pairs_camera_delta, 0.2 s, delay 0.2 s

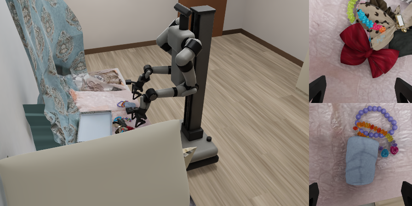R -163 -60 2112, -47 76 44, -15 -56 82, 88. L -134 130 1835, -48 75 46, -36 -64 67, 73. Base. Camera 1242, 0 -83 -56

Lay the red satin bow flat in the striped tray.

R: position x=+0 y=+4 z=+3 rotation rx=+0.1 ry=+0.1 rz=+0.0 | L: position x=+0 y=+4 z=+2 grip=+1 | base forward=+0 left=+0 turn_left=+0.0
